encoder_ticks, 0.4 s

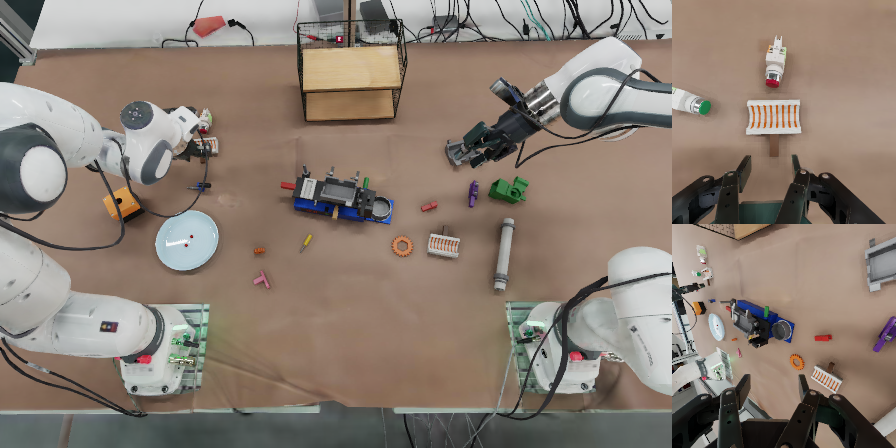R joints -89 35 106 -144 8 134 11, 382 -271 256, -20 59 -78, 2 -79 -61, 60. L joints -5 16 1 -145 14 176 -23, 516 474 61, 25 3 -97, 9 -100 0, 49. Camera -57 34 1055, 33 2 -94, -1 -100 -2
1038,2445,3258,411,2142,3568,2173,60,1986,2232,2064,398,2211,4055,1784,49

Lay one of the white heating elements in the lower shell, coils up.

1038,2445,3257,411,2142,3567,2173,60,1967,2298,2083,425,2211,4092,1779,49
